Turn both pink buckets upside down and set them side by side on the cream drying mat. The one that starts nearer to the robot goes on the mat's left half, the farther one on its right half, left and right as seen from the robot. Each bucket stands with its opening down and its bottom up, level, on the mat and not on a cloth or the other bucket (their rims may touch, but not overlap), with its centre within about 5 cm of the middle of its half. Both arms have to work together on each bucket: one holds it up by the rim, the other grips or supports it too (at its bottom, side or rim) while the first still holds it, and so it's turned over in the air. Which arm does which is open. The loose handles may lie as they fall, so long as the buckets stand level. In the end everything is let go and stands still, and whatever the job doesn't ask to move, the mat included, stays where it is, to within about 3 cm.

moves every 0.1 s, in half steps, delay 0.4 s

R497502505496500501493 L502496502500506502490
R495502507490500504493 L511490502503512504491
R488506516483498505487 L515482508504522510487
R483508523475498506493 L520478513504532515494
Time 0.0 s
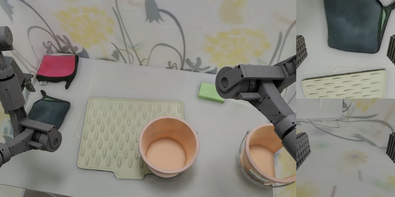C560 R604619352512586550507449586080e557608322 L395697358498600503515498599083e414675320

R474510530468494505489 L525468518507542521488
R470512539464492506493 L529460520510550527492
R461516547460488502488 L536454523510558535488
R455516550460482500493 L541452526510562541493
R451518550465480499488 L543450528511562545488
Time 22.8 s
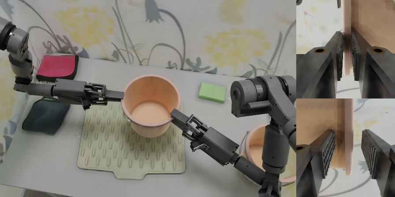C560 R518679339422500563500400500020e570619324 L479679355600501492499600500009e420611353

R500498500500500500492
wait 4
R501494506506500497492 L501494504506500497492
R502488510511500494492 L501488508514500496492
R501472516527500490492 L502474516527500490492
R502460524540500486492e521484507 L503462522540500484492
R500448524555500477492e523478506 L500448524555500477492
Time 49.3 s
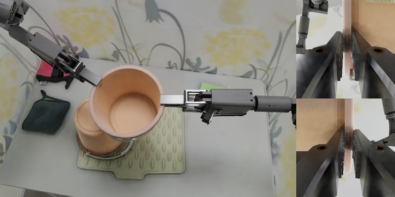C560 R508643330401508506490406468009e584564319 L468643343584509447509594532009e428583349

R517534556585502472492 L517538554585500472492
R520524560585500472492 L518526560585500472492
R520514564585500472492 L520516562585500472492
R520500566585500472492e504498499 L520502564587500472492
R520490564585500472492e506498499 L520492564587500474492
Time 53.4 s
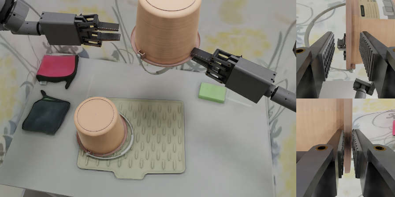C560 R530636364416500554499600500009e581566319 L478637384600501495501400500029e431587348

hold
hold
hold
hold
R500504500 L504488499
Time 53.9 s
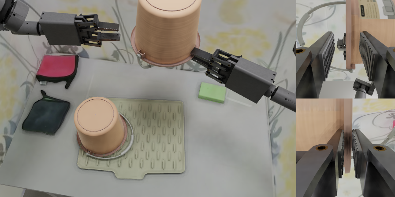C560 R530636364416500554499600500009e581566319 L478637384600501495501400500029e431586348

R498506500500502500492 L506476499
R492528501500508500492 L508454499500500500508
R488548502500514500492 L512438498500500500508
R480578501498520500492 L514432498502500500511
R474598502498526500492 L514432498502500500507
R469610499498528500492 L510448498500500500508
R469614499498528500492 L506462499500500500505
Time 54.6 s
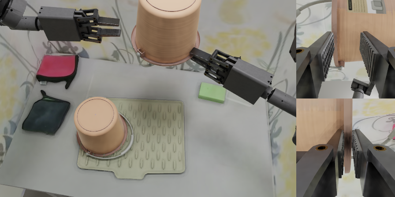C560 R529640365419499559499600502009e579573321 L479628383600501495501400500034e432581346

R469618499498530502492 L504482499
R471618496498530502492 L502494500
R472618492496530501492
R474616492498530500492
R479602483498526500492e495622470
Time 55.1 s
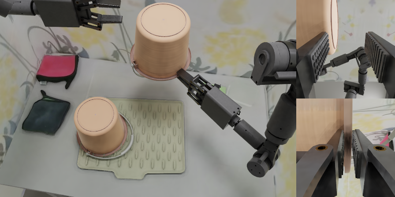C560 R522668367438499579500600502009e572600325 L482616383600501495501400499042e434572342

R484592474496522501492e505610467
R496568462496516501492
R502546447496510499492
R504530437e515554479
R507520430496500499492e525550482
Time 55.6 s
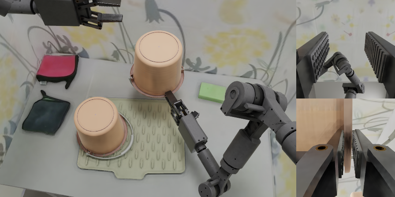C560 R517696364460500592500600500009e567631320 L482616383600501495501400499042e434571342

R513520431494502499492
R510518434494500499492
R506524434493500497492e521544477
R506528436491500497492e530550475
R511534442489500498492
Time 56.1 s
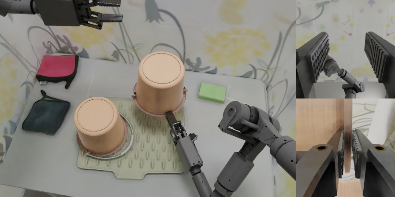C560 R518703348465503594500600497009e569646314 L482616383600501495501400500042e434571342

R510536446489500496492
R507538454489500496492
R504536461489500498492e535536476
R503534469489500498492e543534477
R508534474489502498492
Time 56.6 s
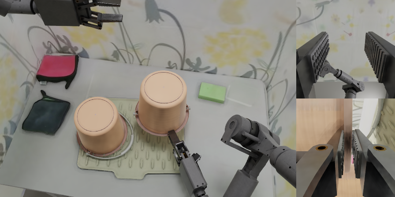C560 R520710333465511593504599490009e573656308 L482616383600501495501400500042e434571342

R505528481493500495492
R502522486493500497492
R502516489e525512490
R501510494e527512490
R504506497
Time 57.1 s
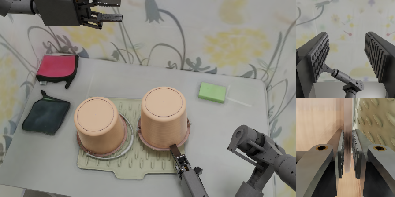C560 R522719325465520592507598481009e578663303 L482616383600501495501400500042e434571342

hold
hold
hold
R500500500498500498514
R500502498496498499506
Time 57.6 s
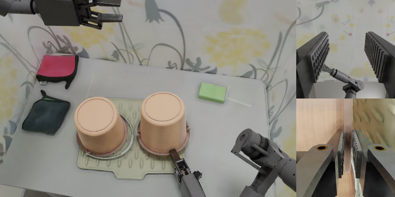C560 R521721323465522591507598479009e581665302 L482616383600501495501400500042e434571342

R500508498491498497506
R500512498487500494500
R500516498481500493500
R502520498476500492500e514474522
R504518497478500491500
R502514498478500491500
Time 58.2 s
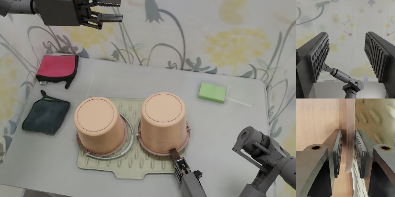C560 R522723323466528590510596474014e582663303 L482616383600501495501400500042e434571342

R501506496481500493506
R501498494485500496506e486464525
R506490487489500496509e475470520
R503480481493498497506
R507470467498498500509
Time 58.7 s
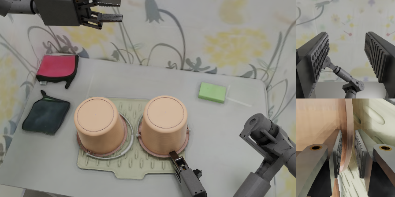C560 R522727322469547583517588456015e583657308 L482616383600501495501400500042e434571342

R514460457502500502507
R515444451511498504521e453518483
R515428451519498507518e435524476
R504418461526496510533
R500416474528498512524
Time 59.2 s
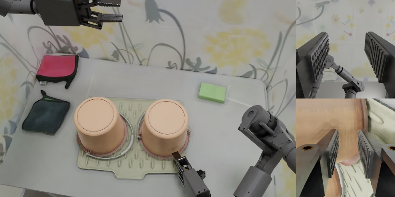C560 R525721317470550581518587453025e578654310 L482616383600501495501400500042e434571342

R498438486522498509525
R495460493515498506514
R497480496507498503509
R497496496
hold
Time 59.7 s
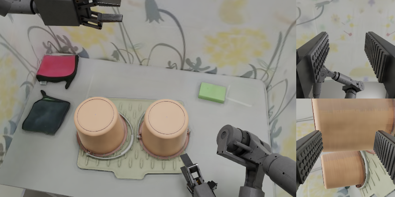C560 R527700309466527590509596475063e566659304 L482616383600501495501400500042e434571342

hold
hold
hold
hold
hold
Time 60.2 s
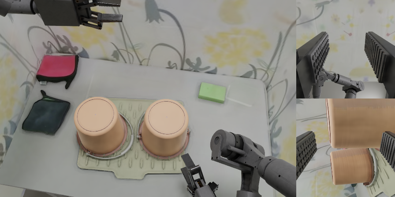C560 R527698309466523591508597478070e563660303 L482616383600501495501400500042e434571342

hold
hold
hold
hold
hold
